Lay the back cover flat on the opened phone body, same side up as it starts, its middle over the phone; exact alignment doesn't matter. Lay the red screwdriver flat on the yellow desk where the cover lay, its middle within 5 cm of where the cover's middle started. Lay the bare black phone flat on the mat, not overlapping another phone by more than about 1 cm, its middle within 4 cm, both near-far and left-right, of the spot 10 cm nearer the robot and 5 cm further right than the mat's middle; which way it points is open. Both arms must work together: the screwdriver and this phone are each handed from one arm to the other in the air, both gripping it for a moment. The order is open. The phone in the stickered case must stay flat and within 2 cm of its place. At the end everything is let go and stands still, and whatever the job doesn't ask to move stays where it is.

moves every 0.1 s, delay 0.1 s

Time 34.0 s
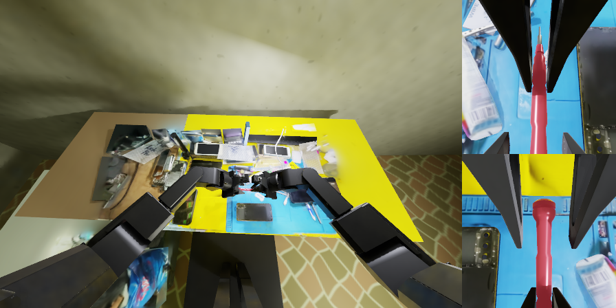C560 R524652291434575501502500600010e603597237 L515652291570572498499499400032e425602246

L500499500500500500488
L500500500500500500488
L500500501500500500489
L500499501500500500490
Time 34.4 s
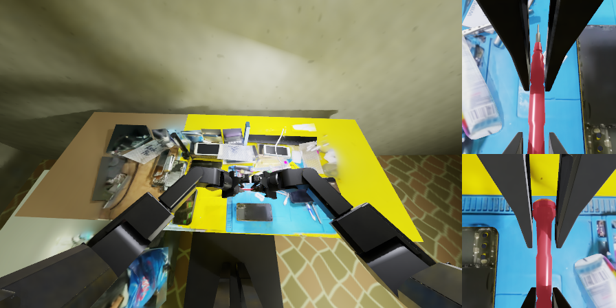C560 R524652291434575501503500600010e603597237 L515652291569572498499499400016e425602246

L500499501500500500491
L500499501500500500494
L500499501500500500494
L500499501500500500504
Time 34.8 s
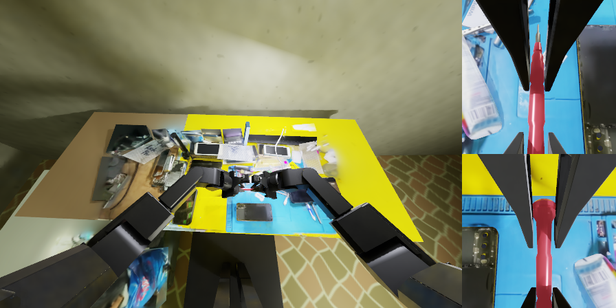C560 R524652291434575502503500600010e603597237 L515652291569572498499499400015e425602246

hold
hold
hold
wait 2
R500500500500500500530
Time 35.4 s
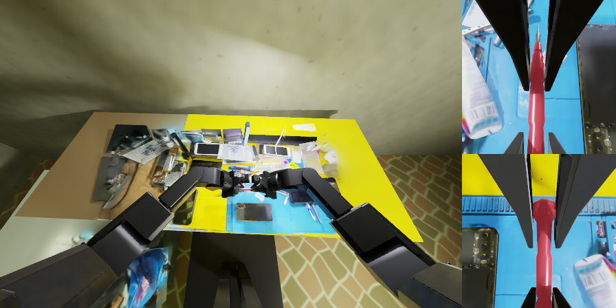C560 R524652291434575502503500600010e603597237 L515652291569572498498499400015e425602247

R500500500500500500530
R500500500500500500521
L500502498
L500501498
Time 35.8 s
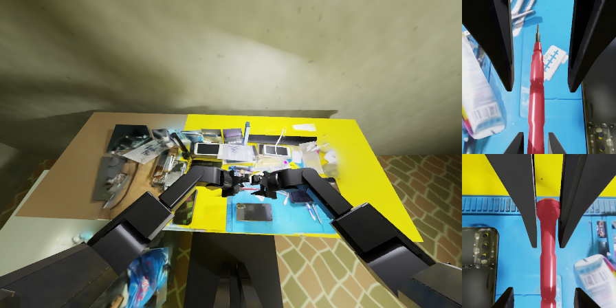C560 R524652291434575501502500600039e603597237 L515652292569572498498499400015e425602247

L500501498
L500501498
R510489501500500500520 L500502498
R520479502500500500520 L500502498
R521480506502501500532 L485502500500504499500
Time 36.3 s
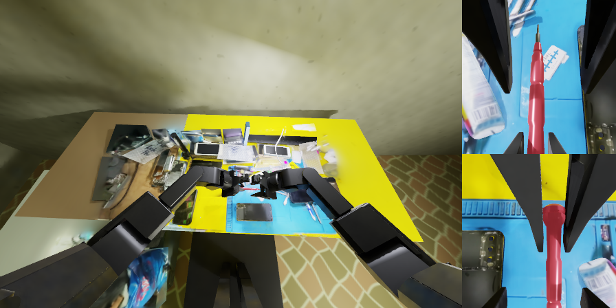C560 R523649290433574499501502600052e603597236 L515652292569572498499499400015e424601247

R523489509502501498522 L470502502500507498500
R513492505500501499512 L453508508501508502500
R509494506 L456510512501505504500
R511493508502501500522 L462508509500505503500
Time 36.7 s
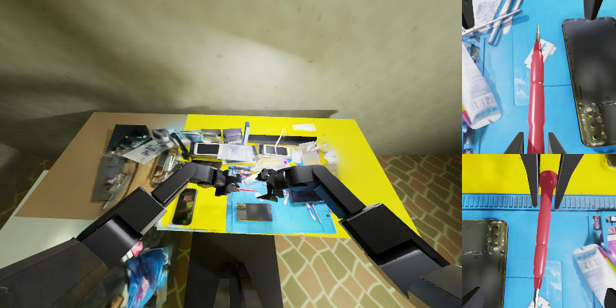C560 R528645290433574500501502600078e607594236 L508651292573568492489499401015e419598250

R514492509501501499522 L462506504499508501500
R516491509501501499512 L451507507500509502500
R512493510 L457508510501505504500
R509495509 L461507508500505503500
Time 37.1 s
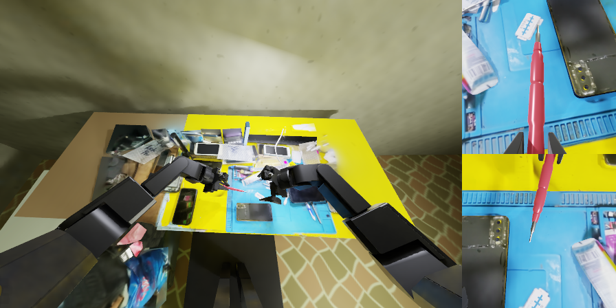C560 R531643291433574499501502600098e609593236 L496652293573567484478500402015e412592256

R505496507 L462506503499508500500
R505496507 L451508507499509502500
R505496507 L456508509500505504500
R505496507 L465514507500502504500
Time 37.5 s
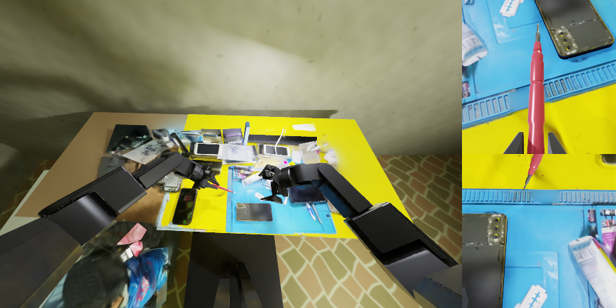C560 R532643291433574500502502600098e610593236 L485654294572564475467500405015e407585262

R505497506 L473518502500502502500
R503498503 L469521502499502504500
L472514504499500504500
L477513505500499503500
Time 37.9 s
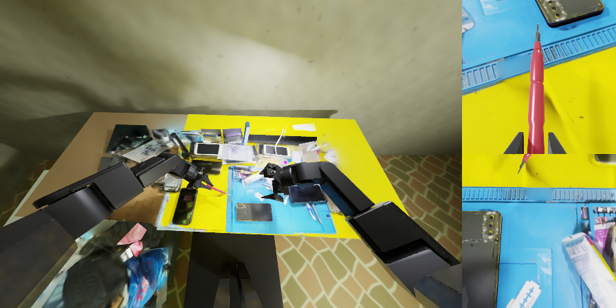C560 R533642293433575501502501600098e610592236 L479659294571564472463500407015e405582266

L483514504
L483515502499499504500
L487512503500499503500
L491508505
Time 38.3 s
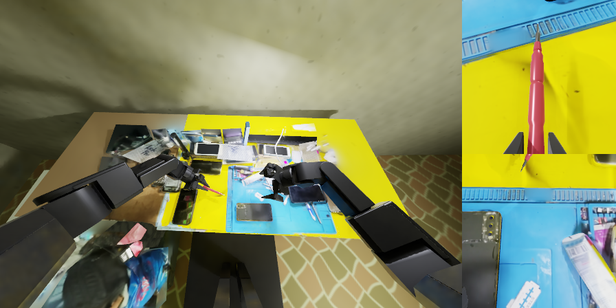C560 R533642293433575501502501600098e610592236 L474664295571565473464499407015e406581267

L494507503
L497507503
L499508503
L499507503
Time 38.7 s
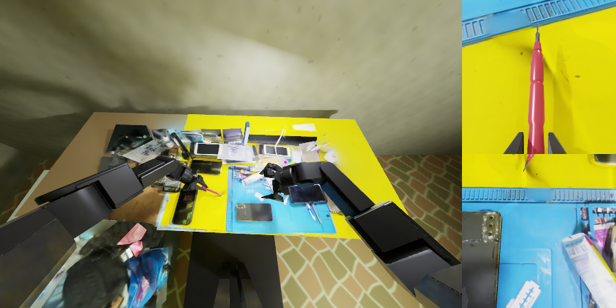C560 R533642293433574501502501600098e610592236 L472667295571566473465500406015e406581267

L499505503
L498502503
L499500504
L499500504
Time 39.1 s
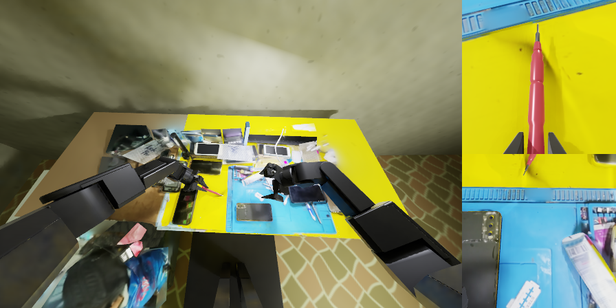C560 R533642293433575501502501600098e610592236 L472668295570566473465499406015e407582268

L499500504
L499500503
L500499503
hold
hold
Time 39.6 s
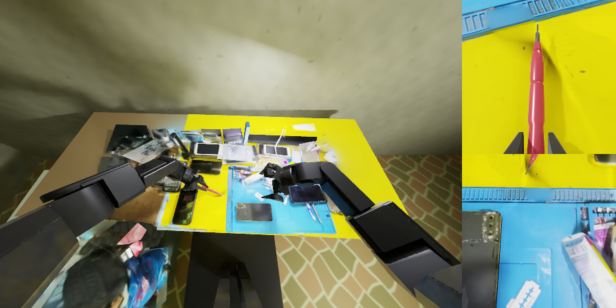C560 R533642293433575501502501600098e610592236 L472668296570566473465500406015e407582268

hold
hold
L499500500500500500519
L499500500500500500519
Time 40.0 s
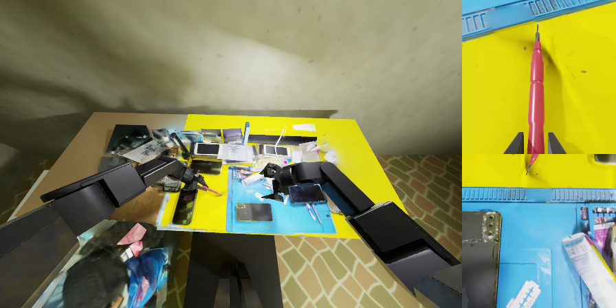C560 R533642293433575501502501600098e610592236 L472668296570566473465500406018e408581269

L500500500499500500513
hold
hold
hold
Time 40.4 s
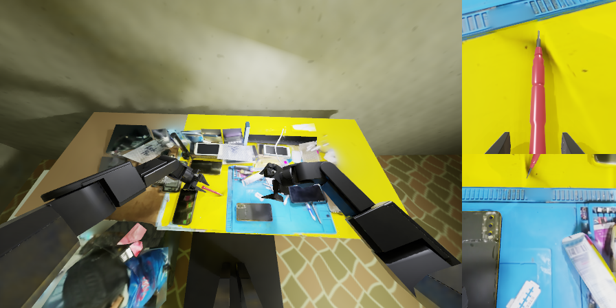C560 R533642293433575501502501600098e610592236 L472668296570566473465499406033e408581269

hold
L497486500
L495472502
L493471520503496501500
L483481537504491504500
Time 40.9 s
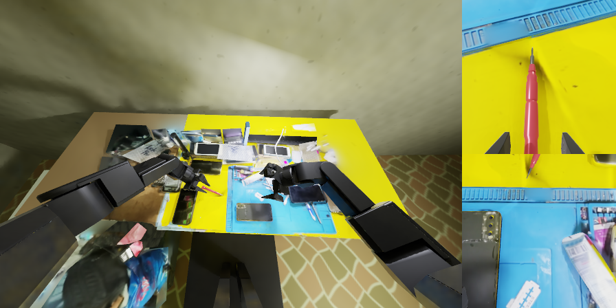C560 R533642293433575501502501600098e610592236 L473664295569566471464497407033e406580269

L486488534503491503500
L486495533502491504505
L488499532501490505505
L490498536501490504500
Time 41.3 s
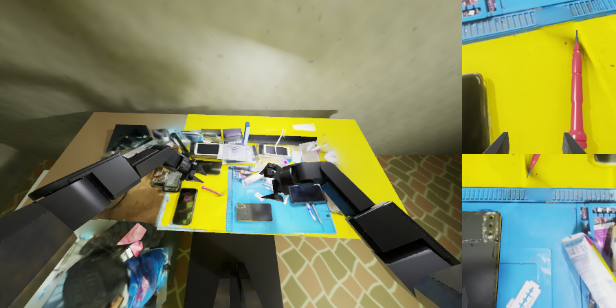C560 R533642293433575501502501600098e610592236 L468660307567572481474498403036e405578270

L498496525501493501500
L498498519501494501500
L496499516500495501500
L496498518500495501500
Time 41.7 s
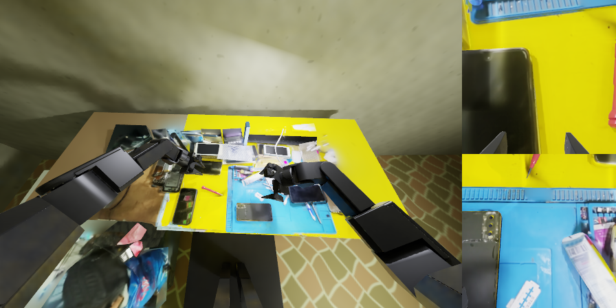C560 R533642293433575501502501600098e610592236 L466660316566574487483499402037e407577273

L498496519501495501500
L499497514501496501500
L499499510500497500500
L499498510500497500500
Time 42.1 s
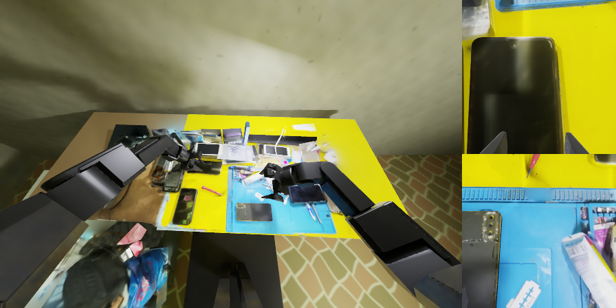C560 R533642293433575501502501600098e610592236 L465660321564576491487499401037e409577275

L498498511501497500500
L499497510501497500500
L499498509500497500500
L501497507
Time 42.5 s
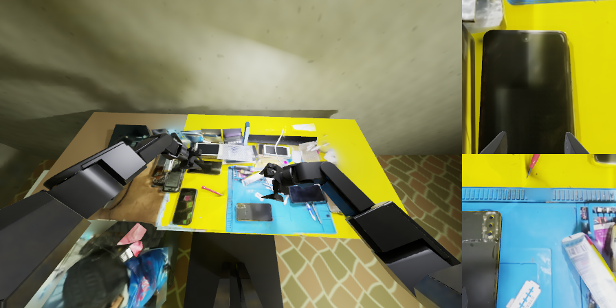C560 R533642293433575501502501600098e610592236 L464660324563577492490499401037e410577276

L501497505
L501497503
L501497502
L500498502
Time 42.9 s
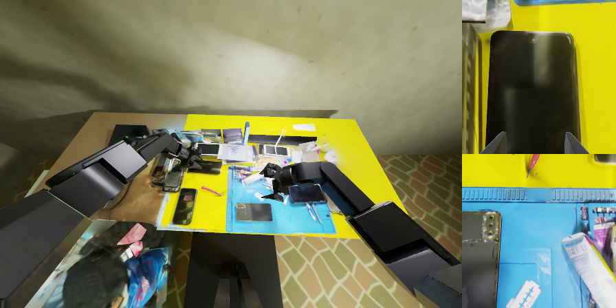C560 R533642293433575501502501600098e610592236 L464660325564577493491499400037e410576277

hold
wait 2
L503507498500499500500
L506513495500498500500
L508518492
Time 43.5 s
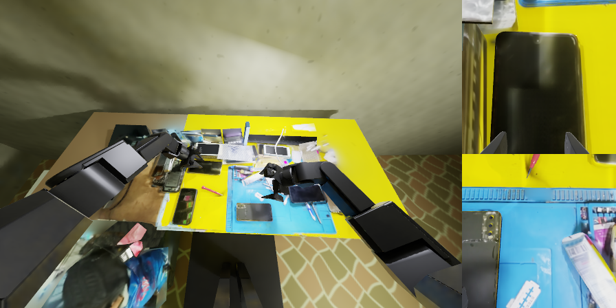C560 R533642293433575501502501600098e610592236 L464660326564577494492499400037e410577277

L507519489499499500500
L502521486
L499519485
L498518488
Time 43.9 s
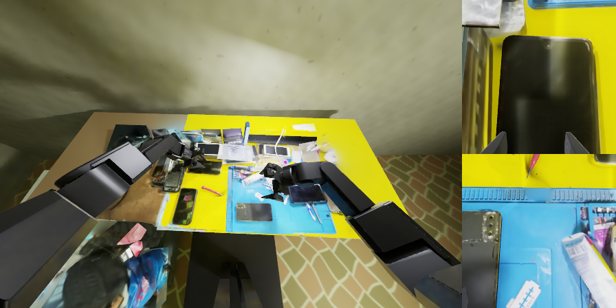C560 R533642293433575501502501600098e610592236 L467663327565576498494502400037e413578277

L499518488
L498521488497500503500
L497524485497500503500
L497524483496501503500
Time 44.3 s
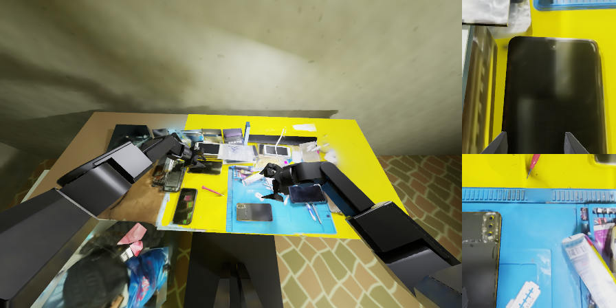C560 R533642293433575501502501600098e610592236 L467663328567574499495502400037e414578278

L500500500500500500500 B500500500
L500500500500500500500
L499501498
L496505494
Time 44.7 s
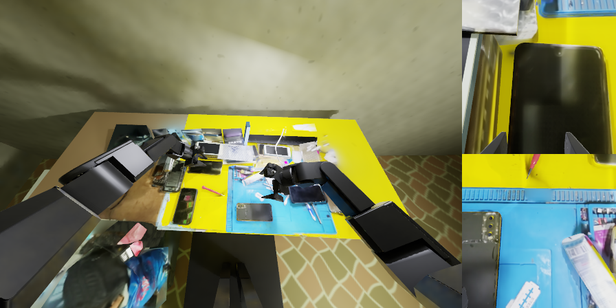C560 R533642293433575501502501600098e610592236 L469662330568573499495503400037e414578279

L496505494
L496505494
L495507489498501502540
L494509484498501503540
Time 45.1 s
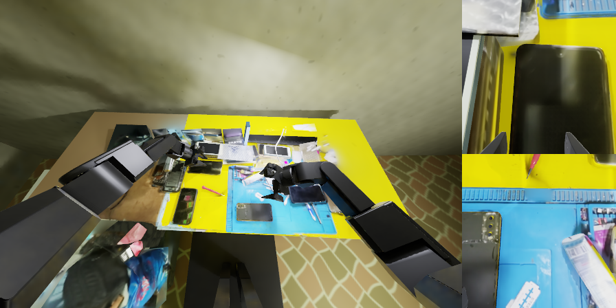C560 R533642293433575501502501600098e610592236 L469662329569573499495503400044e414578279

L500500500500500500527
L500500500500500500507
L497502500
L497503498
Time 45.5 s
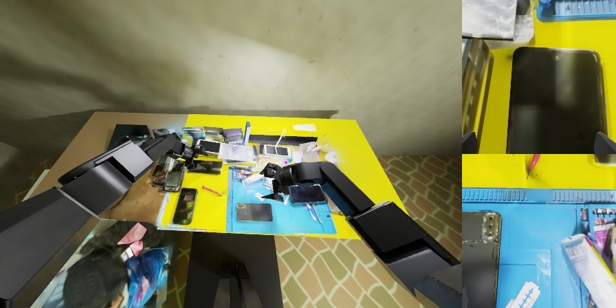C560 R533642293433575501502501600098e610592236 L469662329569573499495503400076e414578279

L497503498
L497503498
L495506492499500502494
L494510486498500504494
L494511481497501504488
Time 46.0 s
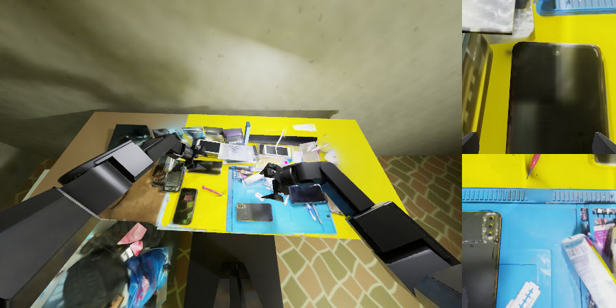C560 R533642293433575501502501600098e610592236 L468662329566575499494503400072e414578278

L494512476496501503488
L492511482497500502488
L492508490498500500488
L491507495499499500488
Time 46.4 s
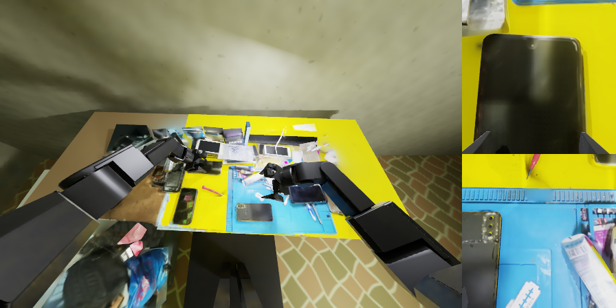C560 R533642293433575501502501600098e610592236 L469665324565576495493500400054e414580277

L490510496499499502489
L492509495499500502494
L494509495
L494509495
